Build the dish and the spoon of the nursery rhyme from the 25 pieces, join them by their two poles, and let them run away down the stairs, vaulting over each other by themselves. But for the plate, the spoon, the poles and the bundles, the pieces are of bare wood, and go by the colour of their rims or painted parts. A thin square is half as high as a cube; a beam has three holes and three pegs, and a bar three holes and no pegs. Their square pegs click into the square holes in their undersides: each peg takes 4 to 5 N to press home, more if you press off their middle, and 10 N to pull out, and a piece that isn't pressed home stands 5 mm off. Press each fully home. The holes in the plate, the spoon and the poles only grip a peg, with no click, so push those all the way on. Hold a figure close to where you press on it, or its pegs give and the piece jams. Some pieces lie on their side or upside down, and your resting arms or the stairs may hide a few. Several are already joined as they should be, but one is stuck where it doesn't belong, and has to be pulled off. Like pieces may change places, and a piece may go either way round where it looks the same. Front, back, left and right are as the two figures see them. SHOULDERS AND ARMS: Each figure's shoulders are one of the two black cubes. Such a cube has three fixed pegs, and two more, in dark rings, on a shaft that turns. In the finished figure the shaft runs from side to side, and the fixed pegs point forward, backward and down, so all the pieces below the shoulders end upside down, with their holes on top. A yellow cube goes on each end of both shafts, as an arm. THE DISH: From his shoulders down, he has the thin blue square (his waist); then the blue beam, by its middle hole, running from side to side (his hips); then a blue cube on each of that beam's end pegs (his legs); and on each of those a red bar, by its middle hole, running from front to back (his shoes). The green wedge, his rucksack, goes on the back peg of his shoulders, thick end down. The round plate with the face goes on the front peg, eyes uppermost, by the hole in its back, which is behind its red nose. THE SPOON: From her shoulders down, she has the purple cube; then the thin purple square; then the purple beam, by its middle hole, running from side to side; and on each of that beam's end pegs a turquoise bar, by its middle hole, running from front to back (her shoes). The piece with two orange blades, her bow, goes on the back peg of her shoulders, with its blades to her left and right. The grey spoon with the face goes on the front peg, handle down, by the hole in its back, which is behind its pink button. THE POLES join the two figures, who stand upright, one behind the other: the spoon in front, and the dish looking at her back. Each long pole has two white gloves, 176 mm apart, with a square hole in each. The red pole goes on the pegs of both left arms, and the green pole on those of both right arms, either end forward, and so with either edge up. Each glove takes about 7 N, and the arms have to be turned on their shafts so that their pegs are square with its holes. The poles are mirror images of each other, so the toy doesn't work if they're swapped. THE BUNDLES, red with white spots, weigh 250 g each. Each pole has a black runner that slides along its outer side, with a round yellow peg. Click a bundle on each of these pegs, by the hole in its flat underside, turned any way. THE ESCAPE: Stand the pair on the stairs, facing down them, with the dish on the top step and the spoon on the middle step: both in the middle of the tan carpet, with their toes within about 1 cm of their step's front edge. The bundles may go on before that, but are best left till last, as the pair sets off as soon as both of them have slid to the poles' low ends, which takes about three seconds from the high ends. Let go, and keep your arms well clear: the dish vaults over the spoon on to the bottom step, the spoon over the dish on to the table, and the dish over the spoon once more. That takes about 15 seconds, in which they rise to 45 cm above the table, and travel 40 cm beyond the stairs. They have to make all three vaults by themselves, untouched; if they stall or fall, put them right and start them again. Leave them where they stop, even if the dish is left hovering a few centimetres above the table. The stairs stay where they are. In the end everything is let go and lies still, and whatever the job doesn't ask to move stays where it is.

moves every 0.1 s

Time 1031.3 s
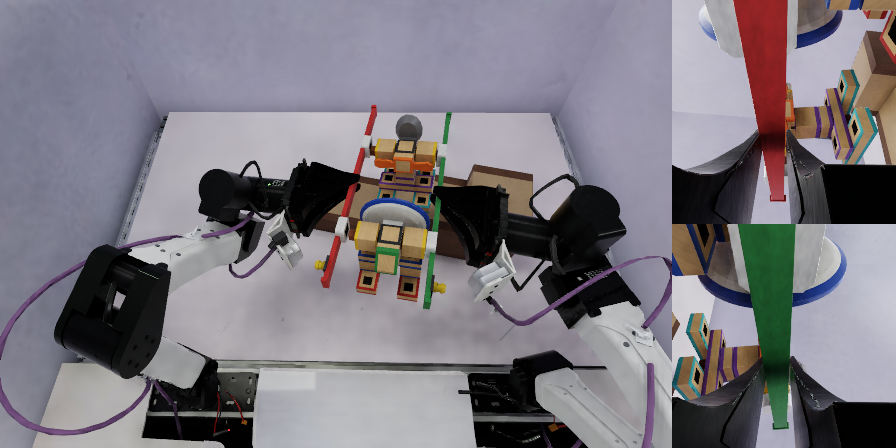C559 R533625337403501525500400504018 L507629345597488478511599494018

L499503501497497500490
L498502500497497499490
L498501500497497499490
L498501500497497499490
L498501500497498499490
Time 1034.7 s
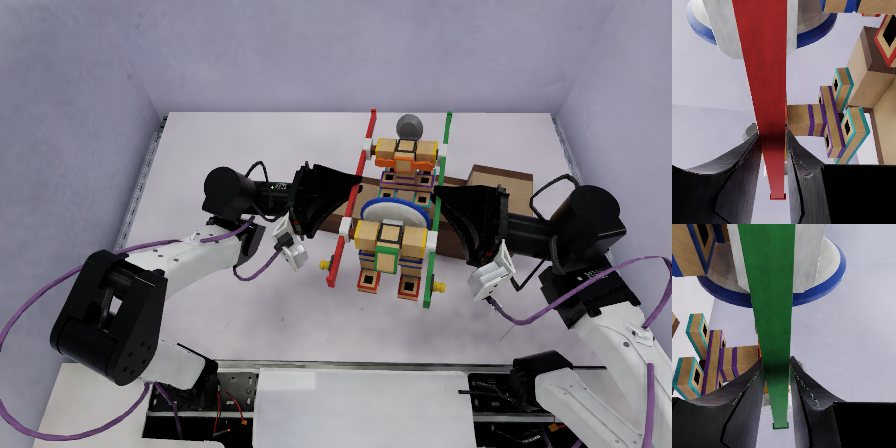C559 R533625337403501526500400504018 L508631346598488482510599491018

L506496498
L506496498
L506496498
L506496498
L506496498
L506496498
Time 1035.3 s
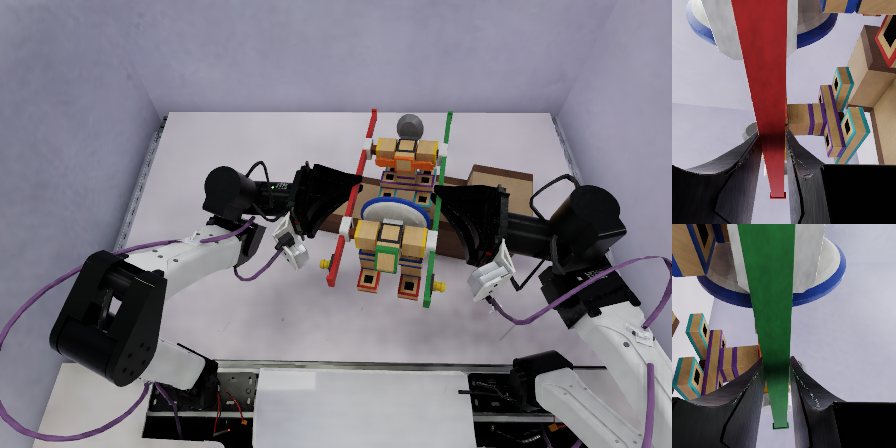C559 R533625337403501526500400504018 L508631346598488483511599491018

L505496497
L505496497
L504496497
L504496497
L504496496
R499500498 L504496496
L504496496
R499500498 L504496496
R499500498 L504496496
R499500498 L504496496
R499500498 L500497497
R499500498 L496497498
R498500498 L495498498
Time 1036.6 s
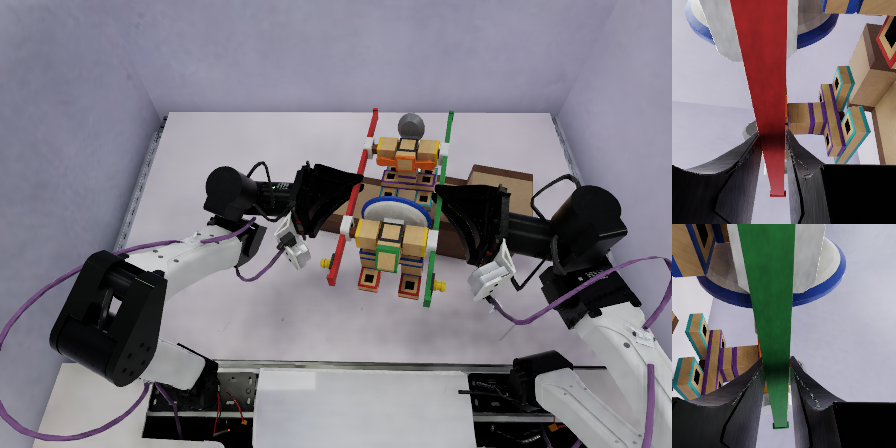C559 R534625337404500526501400504018 L508631346598487483511599491018

R499500498 L493498499500502499490
R499500499 L490498500501500498490
L489500501
R499502499 L490502501
R499503499 L492504501
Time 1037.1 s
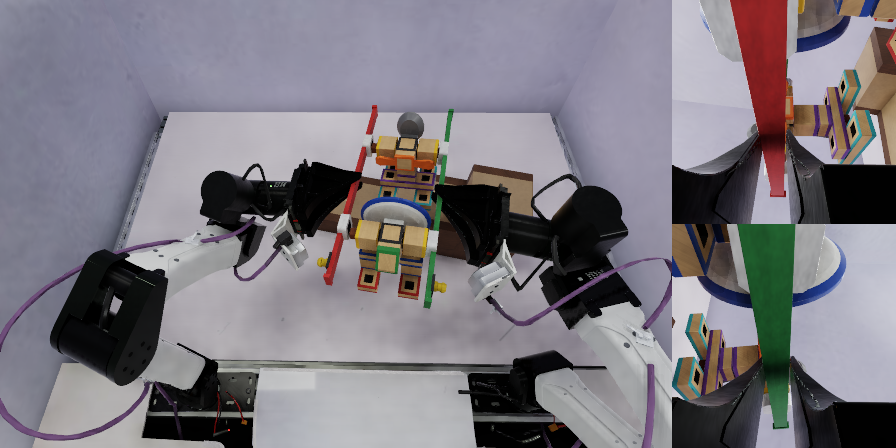C559 R533624337403500526501400502018 L507628346597485483514599491018

R499503500 L494507501
R499503500 L496508502
R500503500 L497508502
R499503500 L497508502
R499503500 L497508502
R500503500 L498508503
R500503500 L498508503
R499503500 L499508502
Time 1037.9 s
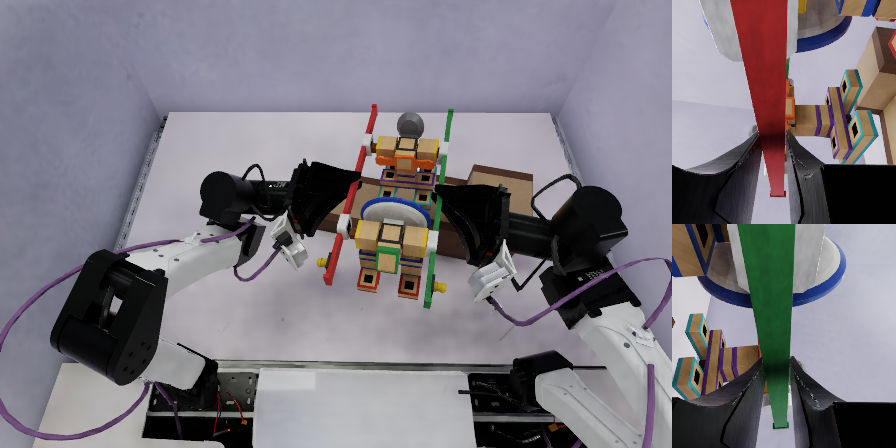C559 R533624337403500526501400502018 L507628346597485483514599492018

R499503500 L499508502
R499503500 L498508503
R499503500 L498507502
R499503500 L498507502
R499503500 L498507502
R499503500 L498507502
R500503500 L498507502
R500502500 L498507501
R500502499 L498507501
R500502499 L498506501
L498506501
L498505501
L498505501
L498505501
L498506501
L498506501
L499505501
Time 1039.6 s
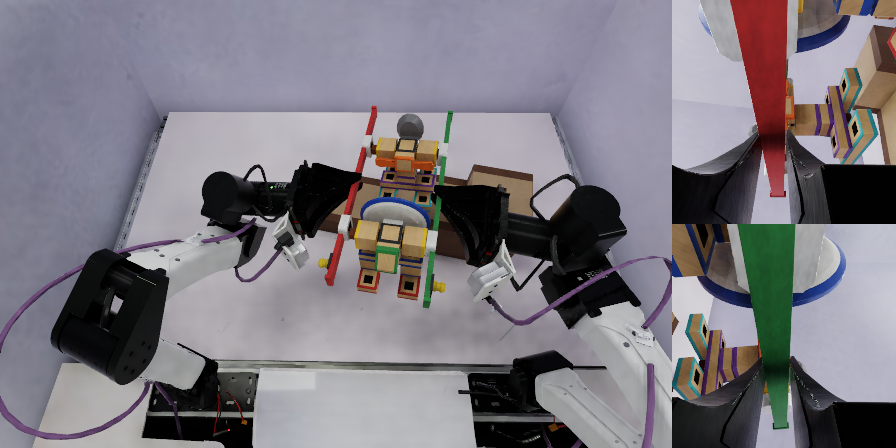C559 R533625337403501526500400504018 L507629346597485483514599491018

L499503500
L499502500
L499502500
L499502500
L499502500
L499502500
L499502499
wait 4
L499502499
L498503499
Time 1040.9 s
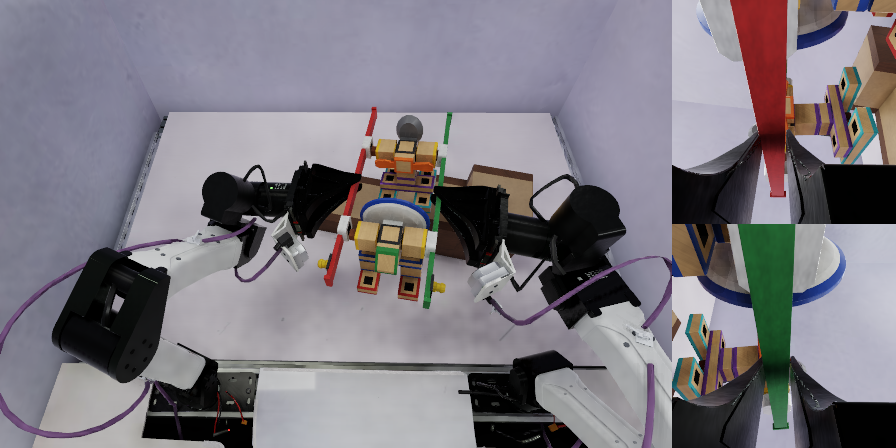C559 R533626337403501525500400504018 L507630346597485483513599492018

L499502499
hold
hold
hold
hold
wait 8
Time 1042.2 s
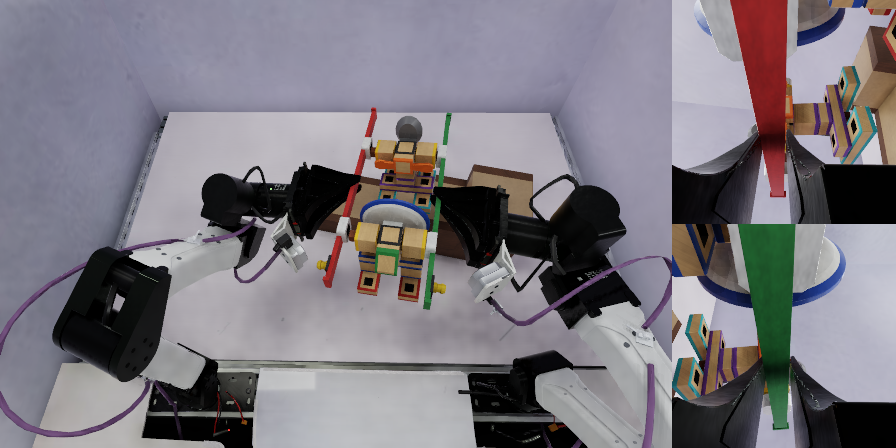C559 R533626337403501525500400504018 L507630346597485483513599492018

hold
hold
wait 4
L503499499
L505498498
L508497497
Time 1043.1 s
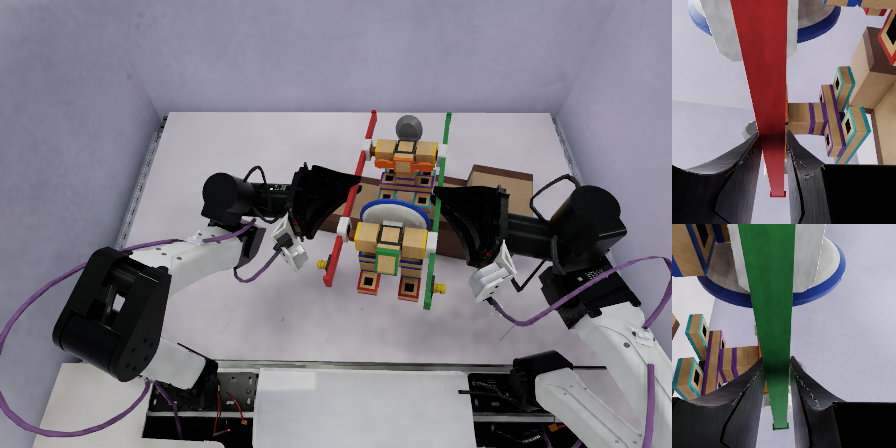C559 R533625337403500525500400504018 L507631346598486483512599490018

L507495497
L506494497
L505493497
L504493496
L504492496
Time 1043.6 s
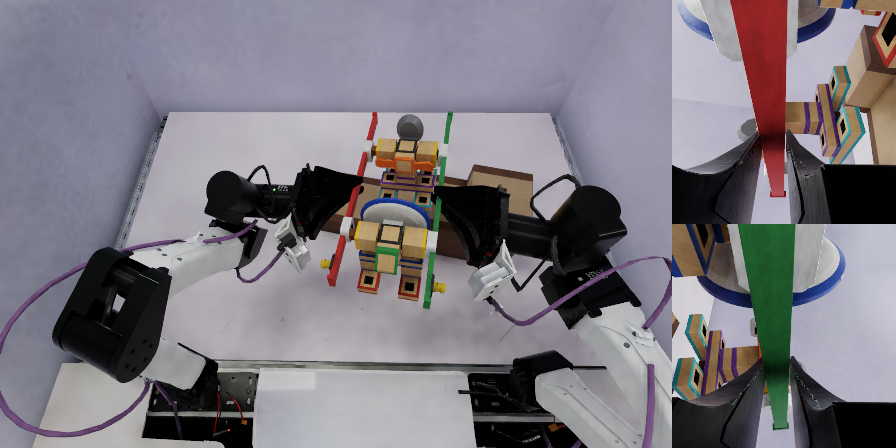C559 R533625337403500525501400504018 L508632346598486484512599488018

L504491496503500498490
L504491496503500498490
L504491496503500498490
L504491496503500498490
L504491496503500498490
L503491496503500499490
L503492497503500499490
L503493497
R499502501 L502494498
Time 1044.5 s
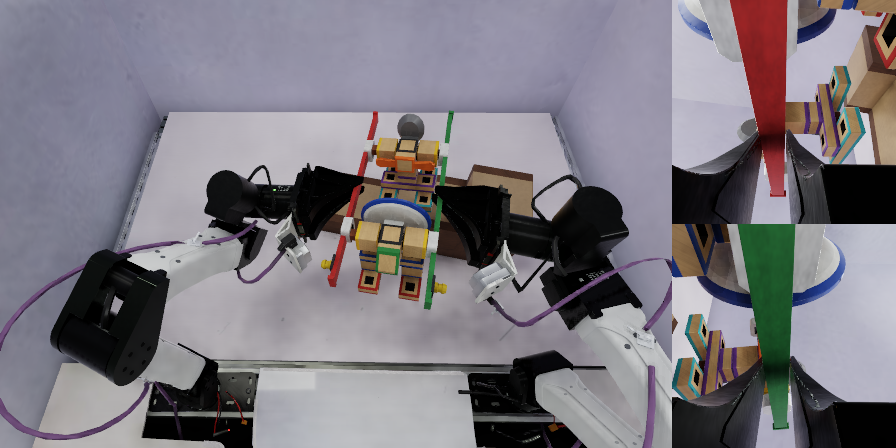C559 R533625337403500525501400503018 L508631346598486484512599489018

R499502501 L503494498
L503494498
L502494498
L502494498
L502494498
L502494497
L502494497
L502494497
L502494498
L498495498
L494495499
L494495499
L491494498503500499490
L489494498503499499490
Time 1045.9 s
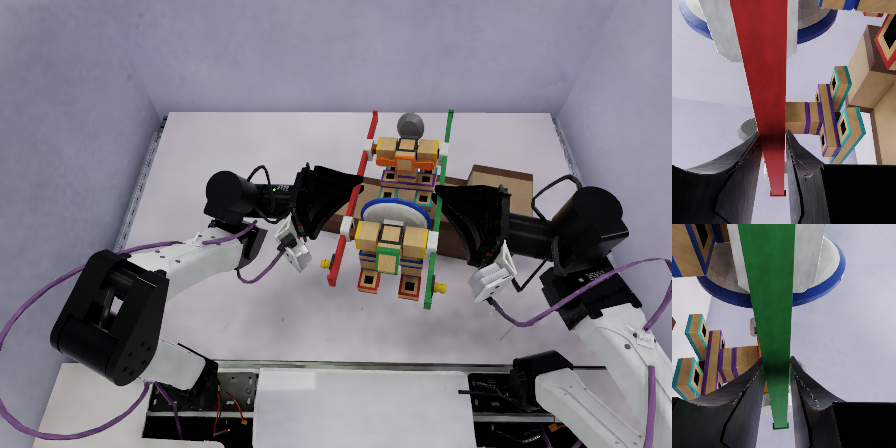C559 R533624337403500526501400502018 L508631346598486484512599489018

L488495498503499499490
L489495498503499499490
L491495498503500499490
L493496498503500499490
L494496498503500499490
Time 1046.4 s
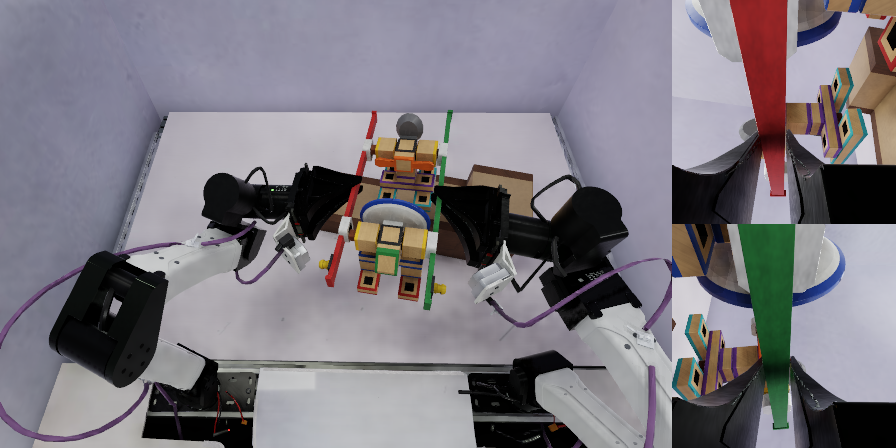C559 R533624336403500525501400502018 L508630345598485484513598488018

L495497498503500499490
L495497499503499499490
L495497500503499500490
L496497500503499500490
L497497500503499500490
L497497500503499499490
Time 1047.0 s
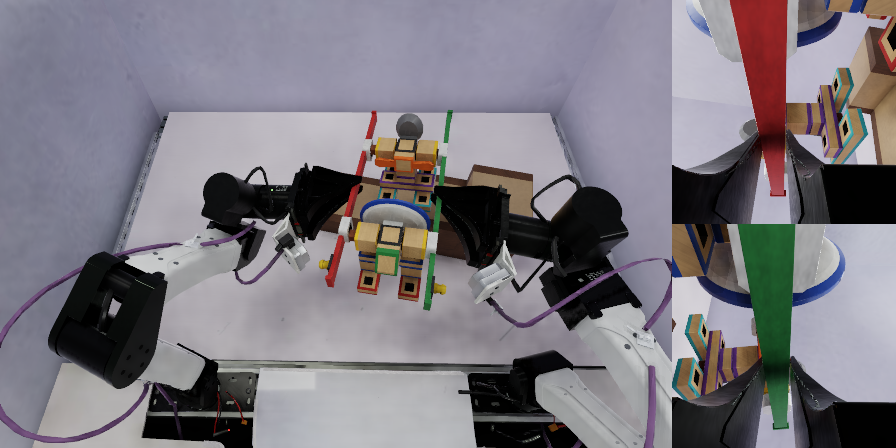C559 R533624336403500525501400502018 L508630345598485484513599489018

L497497500503499499490
L497496500503499499490
L497496500503499499490
L497497500503499499490
L497497500503499499490
L497497500503499499490
L497497500503499499490
L497497500503499499490
L497497500503499499490
L497497499
L497497499
L497497499
L497496500
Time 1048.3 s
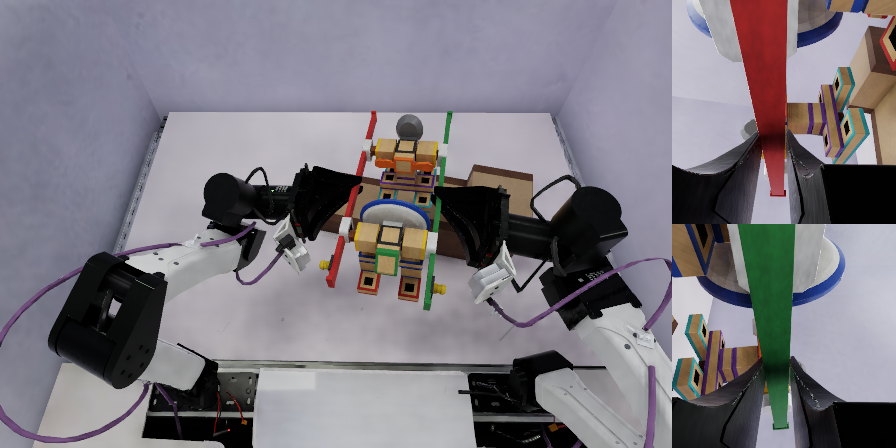C559 R533625336403500525501400503018 L508630345598485485513599489018

L497496500
L497496500
L497496500
L497496500
L497497500
L498498499
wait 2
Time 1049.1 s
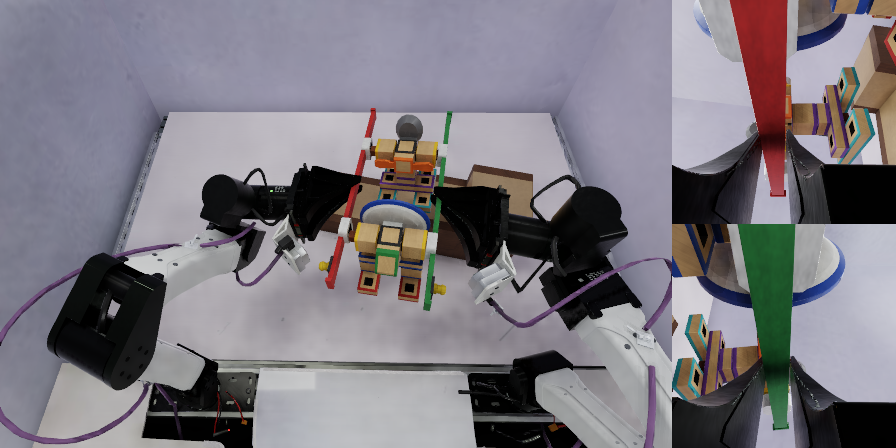C559 R533625336403500525501400503018 L507629345598485485514599491018

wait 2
L498500500
L498499500
hold
L500500500
L501502500
L501503501
L501503501
L501503501
L501503501
L501503501
L501503502
L501504502
L501504502
L501504502
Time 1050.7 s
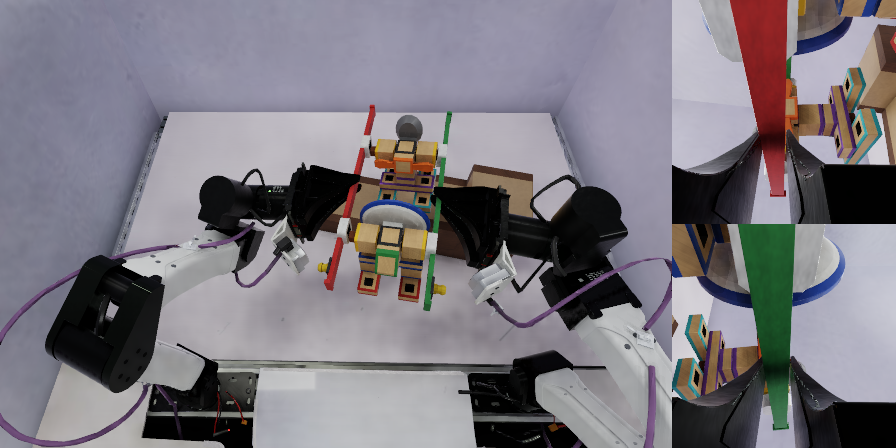C559 R533625336403500525501400503018 L507628344597484485515599494018

L501504502
L501504502
L501504502498500502490
L501504502
L501504502497500502490
L501505503497500502490
L501506503496500502490
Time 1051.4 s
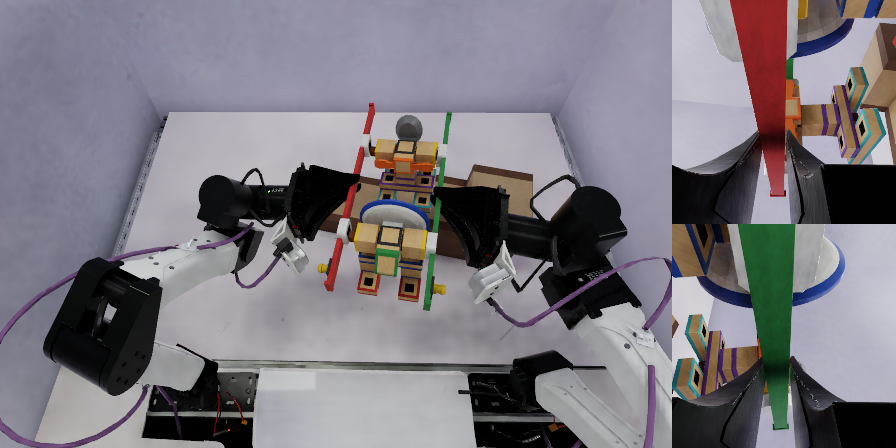C559 R533625336403500525500400503018 L507628344598484485515599495018

L501505503496500502490
L502505502496500502490
L502505502496500502490
L501505503496500501490
L501505504496500501490
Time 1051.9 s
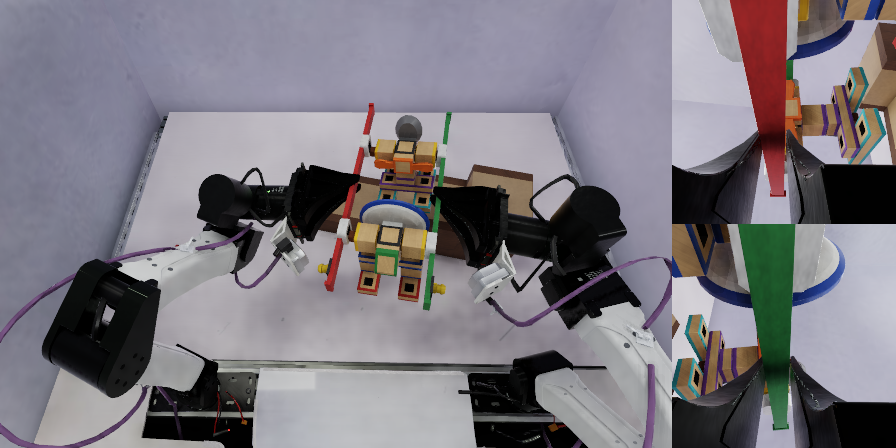C559 R533625337403500525500400504018 L507628344598485485515599495018

L501505504496500501490
L499506504496500501490
L497508505495500501490
L499508505495501501490
L500508504495501502490
L501510505494501502490
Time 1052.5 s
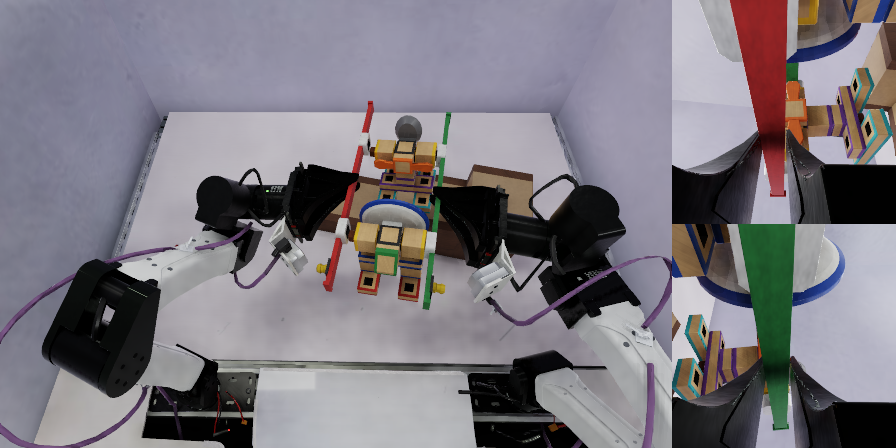C559 R533625337403501525500400504018 L506627344597484485516599496018

L502511505494501502490
L502511505494501503490
L502511505494501503490
L502511505494501502490
L502511505494501503490
L502511505494501503490
L502511505494501503490
L502511505494501502490
L502511505494501503490
L502511505494501503490
L502512505494501503490
L502511505494501503490
L502511505494501503490
L502511505494501503490
L502511505494501503490
L502511505494501503490
L502511505494501502490
L502509505495500502490
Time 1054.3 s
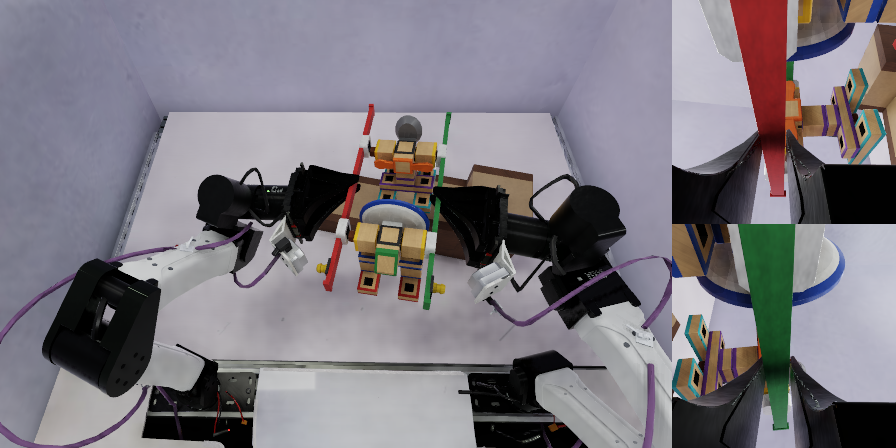C559 R533625337403501525500400504018 L506628344598485484514599494018

L501507504496500501490
L501504503497500501490
L500502502
L500502502
L500502502
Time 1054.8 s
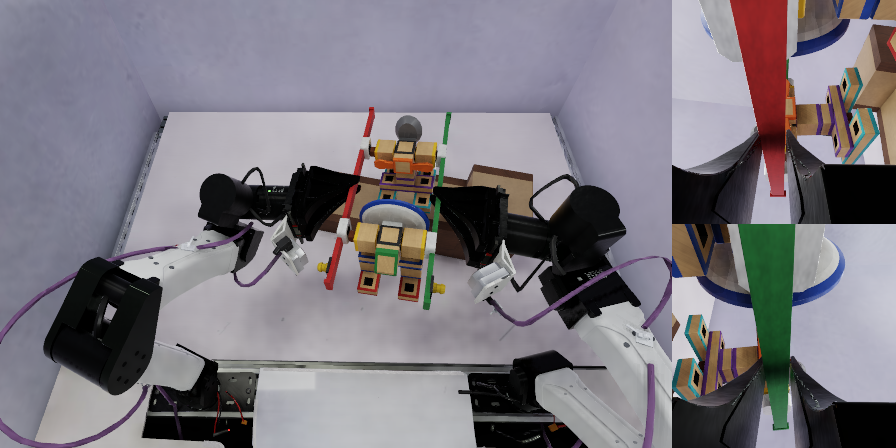C559 R533625337403501525500400504018 L507629344598485485514599492018

L500502502
L500502502
L500502502
L500502502
L500502502
L500502502
L500502502
L500501502
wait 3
L503500501
L506500501
L509501502
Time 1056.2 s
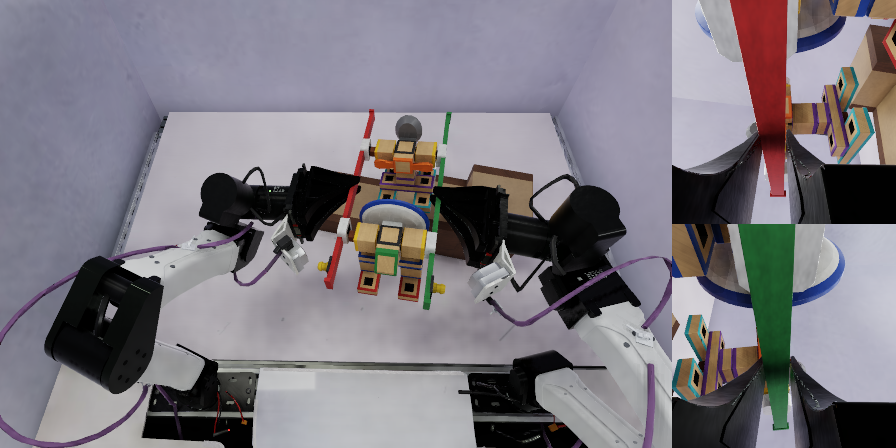C559 R533625337403501525500400504018 L507630345598486485513599490018

L509499502
L507497502
L506493501502499498490
L505493500502499498490
L505493500502499498490
L505493500503499498490
L505493500503499498490
L505493500503499498490
L505493500503499498490
L505493500503499498490
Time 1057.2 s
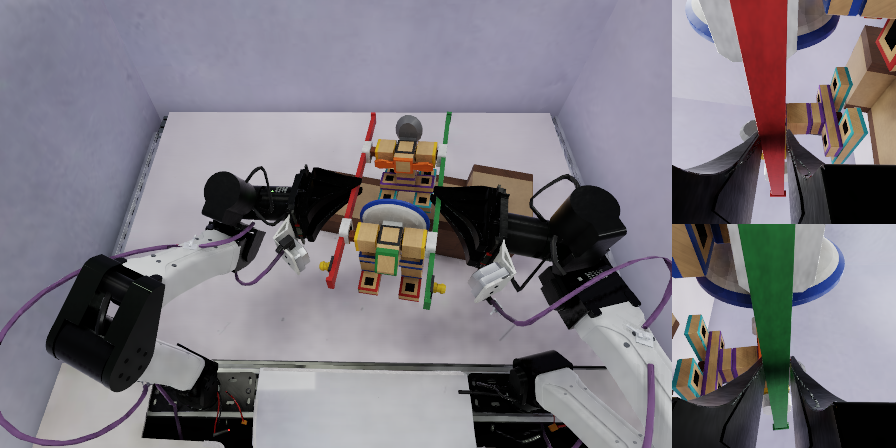C559 R533625337403500525500400503018 L508631345598487485512599489018

L505493501502499498490
L504494501
R499501500 L503495501
R498503500 L503497500
R498503500 L503497500
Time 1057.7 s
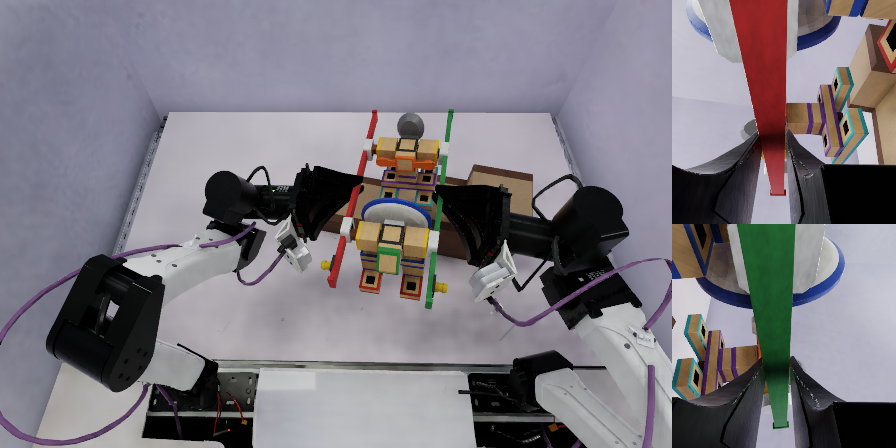C559 R534624337403500526501400502018 L508630345598486485513599490018

R498503500 L503497500
R498503500 L502497500
R498503500 L502497499
R498503499 L502497499
R498502499 L502497499
R499501499 L502497499
R499501499 L502497499
R499501498 L502497499
R499501498 L502497499
R499501499 L502497499
R499502499 L502497499
R498502499 L498498500
R499501498 L494499500
R499501499 L493499500
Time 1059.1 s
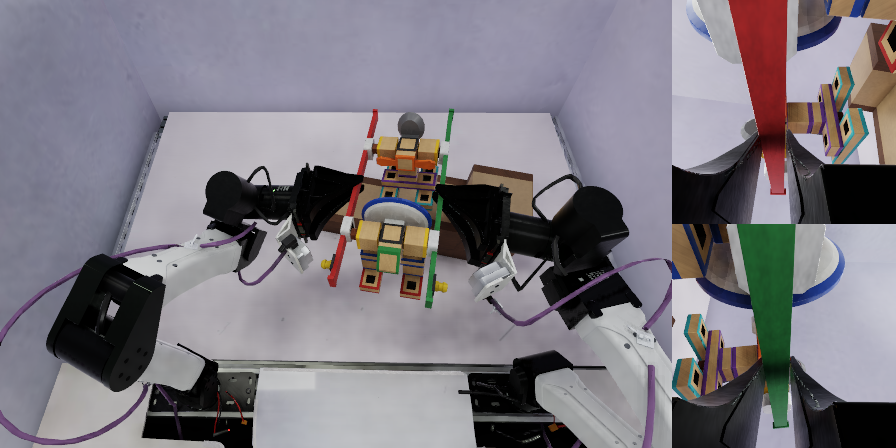C559 R534624337404500526501400502018 L508630346598485486513599490018

R499502498 L491498500502500499490
R498502498 L488497500503499499490
R498501498 L488497500503499499490
R499502499 L490498499
R499502499 L491499499
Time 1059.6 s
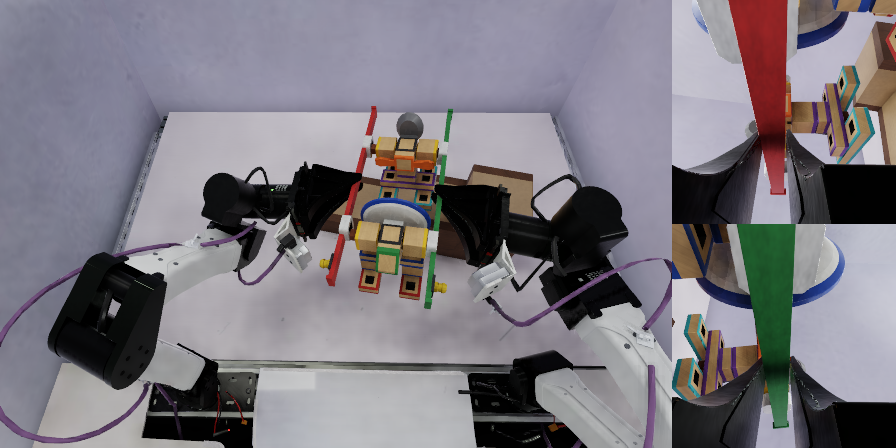C559 R533624337403500526501400502018 L508629346598484486515599491018

L493501498
L494501498
L495501498
L496501498
L496501499
L496501499
L497501499
L497501499
L497501499
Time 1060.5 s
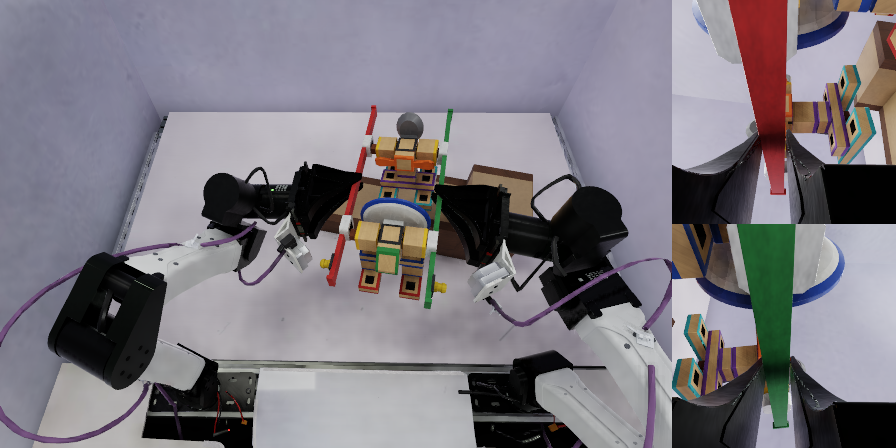C559 R533624337403500526501400502018 L508629346598484486515599492018

L497501499
L497501499
L497500499
L497500499
L497500498
L497499498
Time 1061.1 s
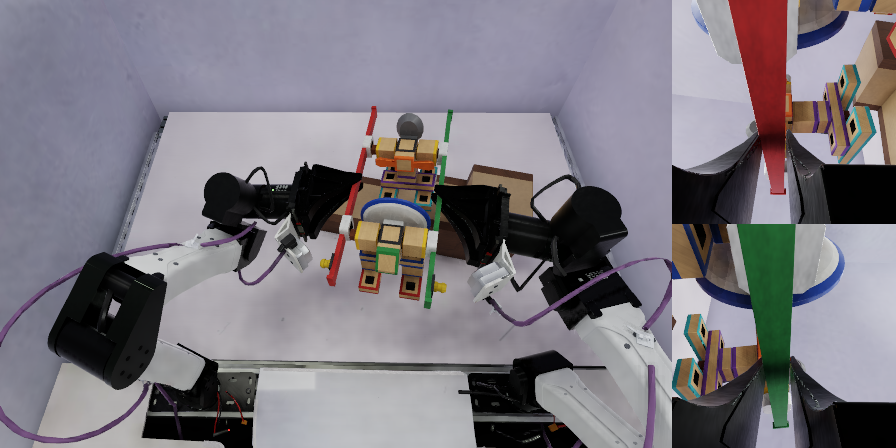C559 R533625337403500526501400503018 L508629346598484486514599491018

L497499498
L497499498
L497499498
L497499498
L497499498
L497499498
L497499498
L498499498
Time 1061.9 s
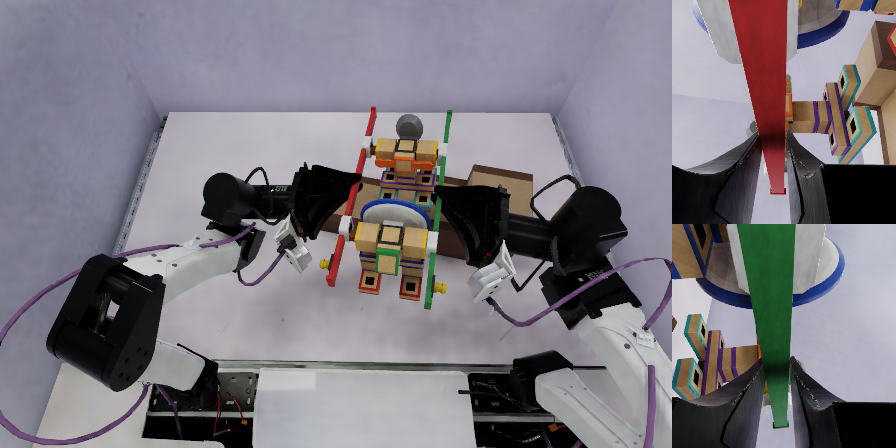C559 R533625337403500526501400503018 L507629346598485486514599491018

L499499498
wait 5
L502500497
L505499496
L507499495
L507499496
L507500497
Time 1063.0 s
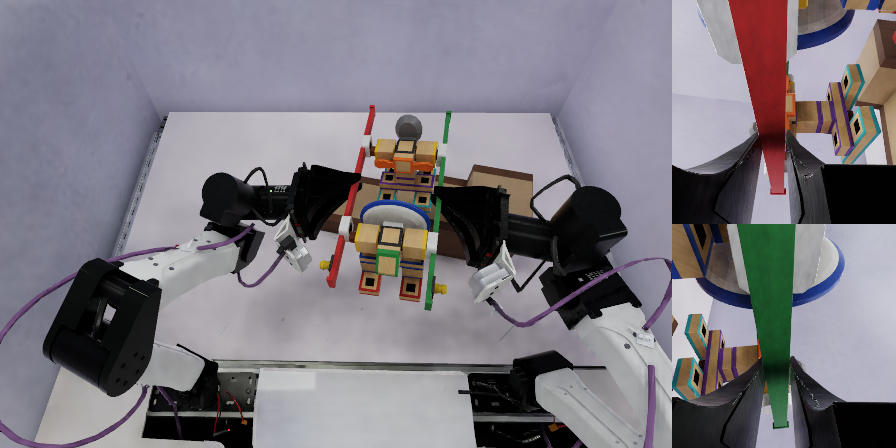C559 R533625336403500525500400503018 L507629345598485487515599492018

L507501498
L507501498
L507501498
L507501498
L507501498
L506501498
L506501498
L506501498
L506501498
L506501498
L506501498
L505501498
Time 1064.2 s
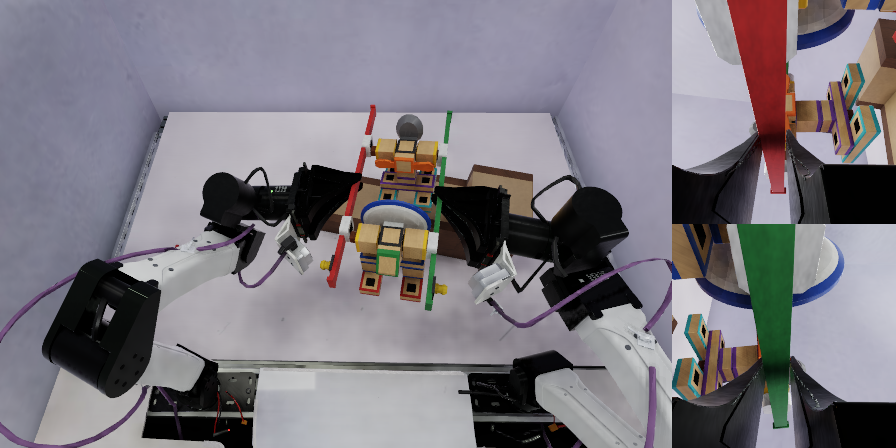C559 R533625336403500525501400503018 L508628345598484488515599493018

L505502499
L505502498
L505502498
L505502498
L501502499
L497503500
L497503500
L494504499
L491505500
L490506500
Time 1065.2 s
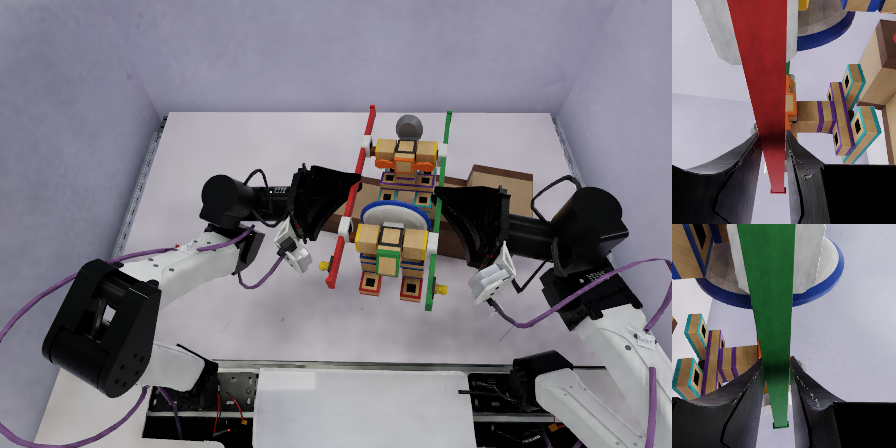C559 R533625336403500525501400503018 L507628345598484487516599493018

L492506500
L494507501498502502490
R501498501 L496509502497501502490
R501498501 L498509503497501502490
R501499501 L499509503497501502490
R501499501 L500509503497501502490
R501499501 L500509503497501502490
R501499501 L501509504497500502490
R501499501 L501508504497500502490
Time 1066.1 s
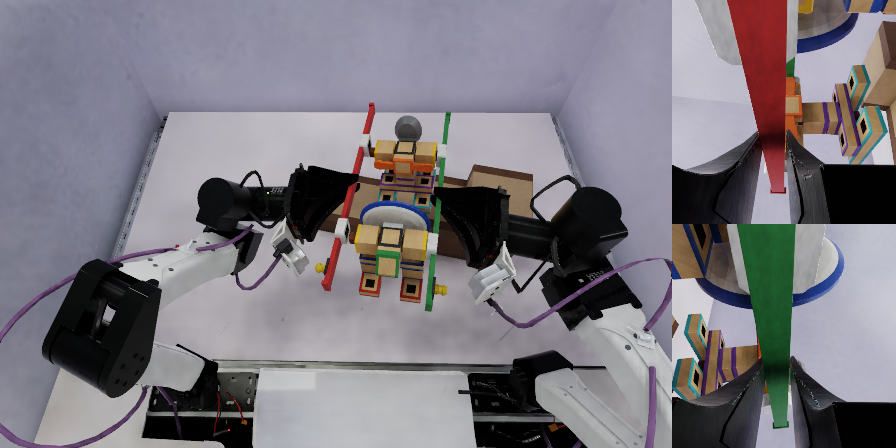C559 R533625336403500525501400503018 L506627344598483486516599495018

R501499501 L501509504496500502490
L501508503496500502490
L501508503496500502490
L501508503496501502490
L500508503496501502490
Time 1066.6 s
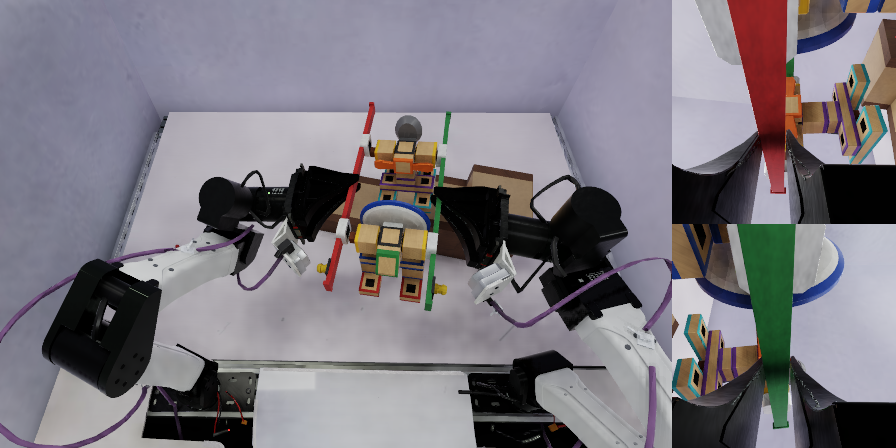C559 R533625336403500525501400503018 L507628344598483487516599496018

L500507503496501502490
L500507503496501502490
L500507503496501502490
L500507503496501502490
L500507503496501502490
L500507503496501502490
L500507503496501502490
L500507502496501502490
L500506502496501502490
L501505502497501502490
L501504501
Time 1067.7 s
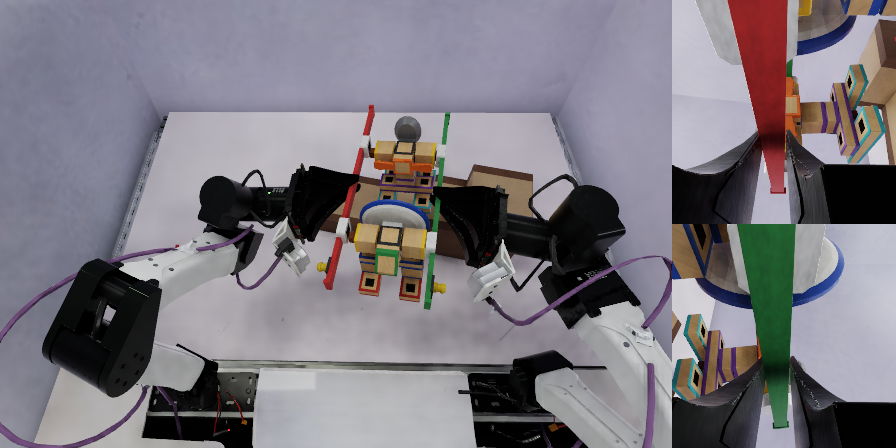C559 R533626337403501525500400504018 L507629345598484487515599493018

L500503501
L500502501
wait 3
L499503501499499500490
L498506501498499499490
L498507501
L499507501
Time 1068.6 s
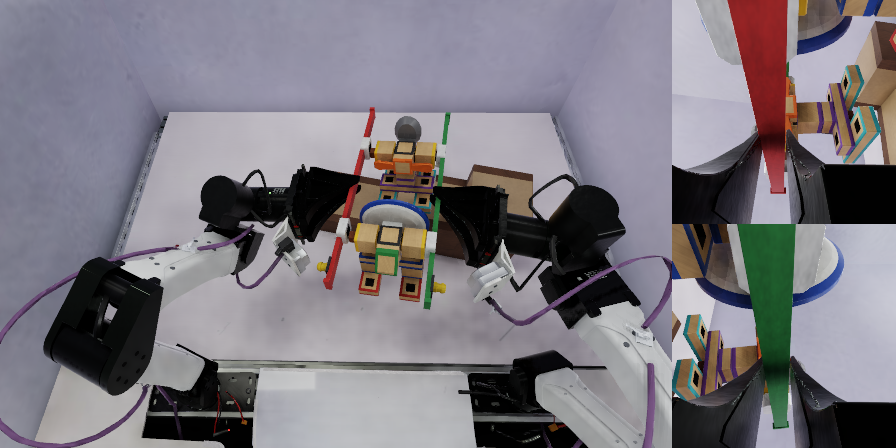C559 R533626337403501525500400504018 L507630345598484487515599491018

L500506499
L500503499
L500503499
L499503500
L499503500
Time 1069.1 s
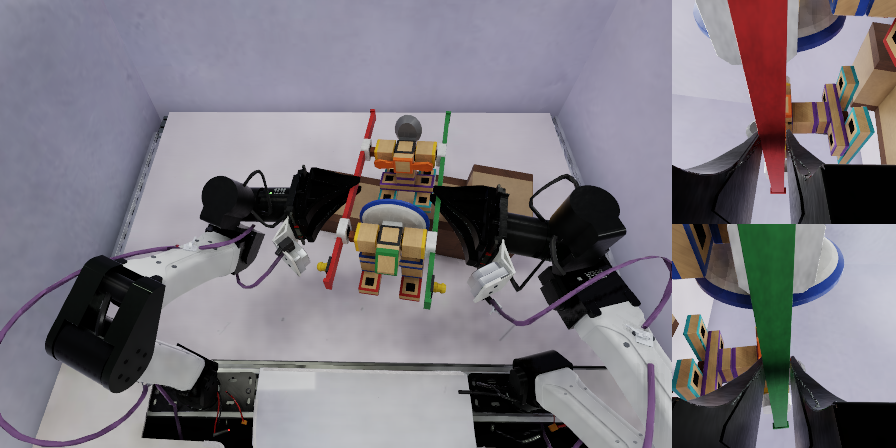C559 R533625337403500525501400503018 L507630345598484486514599491018

L499503500
L499503500
L499503500
L499503500
L499502500
hold
L499498501
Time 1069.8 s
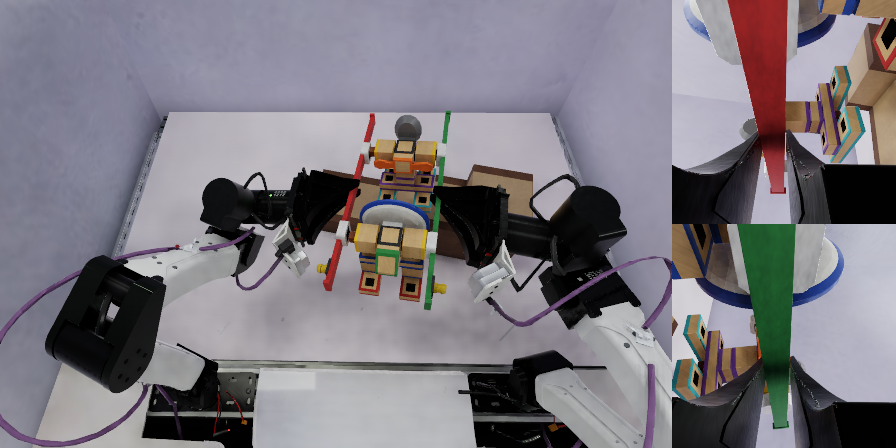C559 R533625337403500525501400503018 L507632345598485487514598489018

L499497501
L499497501
L499498502
L500498502
L500498502
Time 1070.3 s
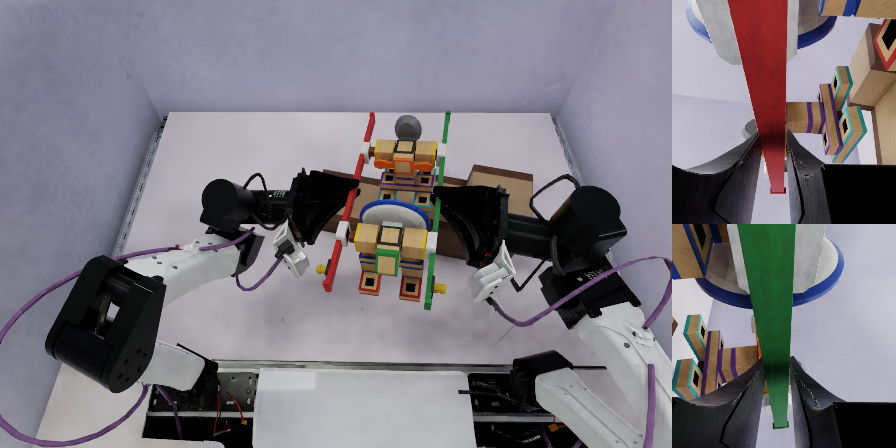C559 R533625337403500525501400503018 L507631344598485486514599490018

L500498502
L500498502
L500498502
L498496502
L497494503
L498494502
L499494502
L500494501
L500494501
L500494502
L500494502
L500494502
L500494501
L500494501
L500494501
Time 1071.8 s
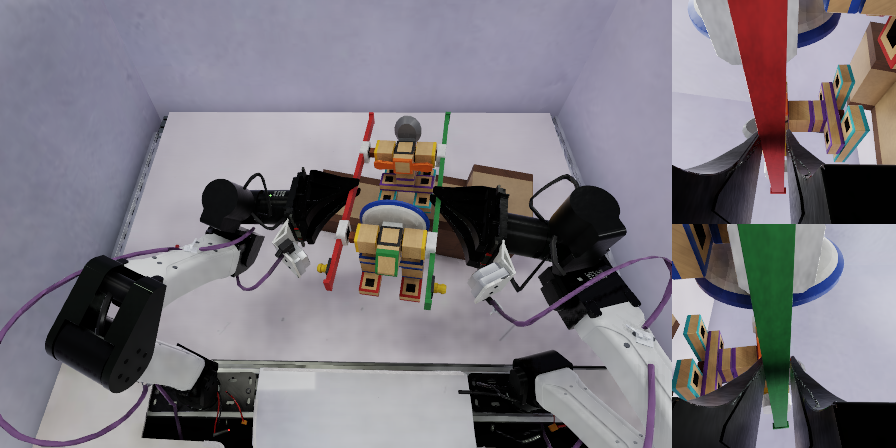C559 R533625337403500525500400504018 L507631345598484487514598490018

L500494501
L500494501
L500494500
L500494500
L500494500
L500494500
L500494500
L499494500
L499494500
L499493500
L500494500
L498494500502499499490
L497494499503498499490
L498494499503498499490
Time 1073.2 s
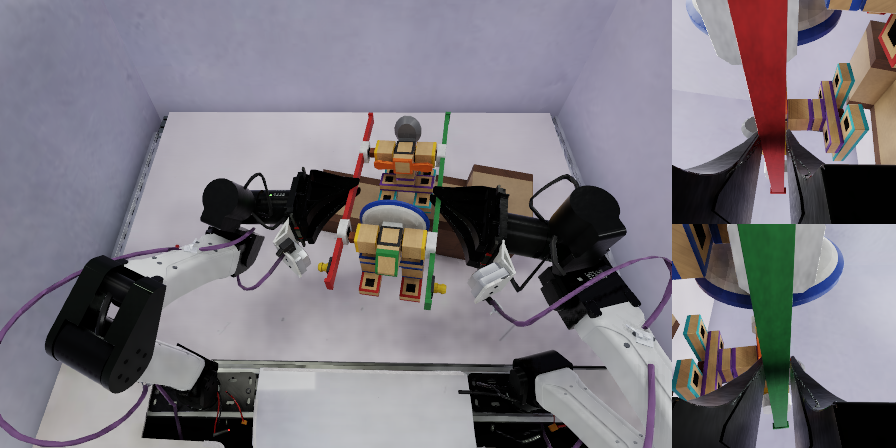C559 R533625337403500525500400504018 L507631345598484488515598489018

L499495499503499499490
L500496499
L500498499
L500498499
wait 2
L500498499
L500498499
hold
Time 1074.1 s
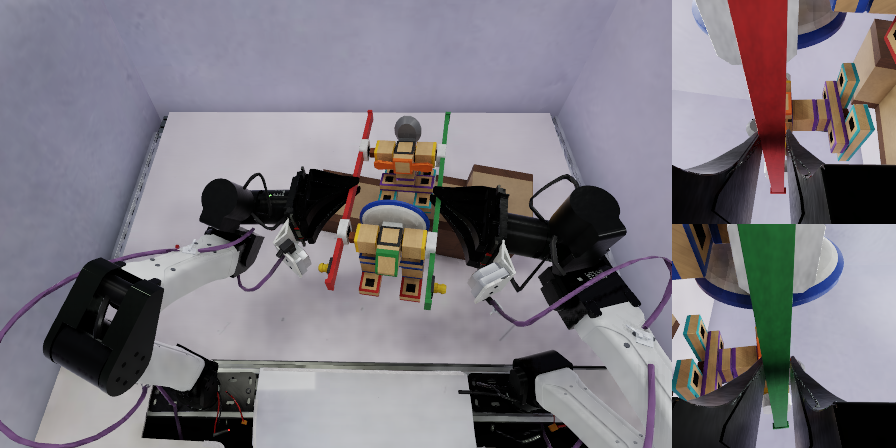C559 R533625337403500525500400504018 L507630345598484488515598491018

hold
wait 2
L503498499
L505497498
L508497497
L507496498
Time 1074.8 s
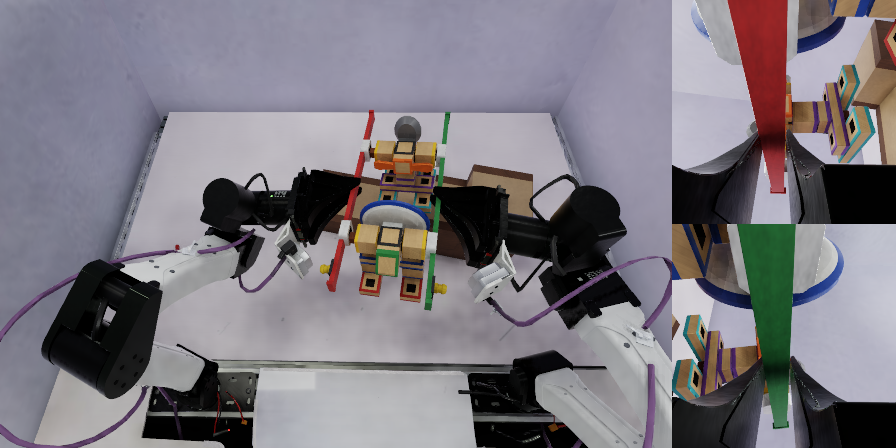C559 R533625337403500525500400504018 L507630344598484489515598491018

L507496499
L506497499
L506497499
L506497499
L506496498
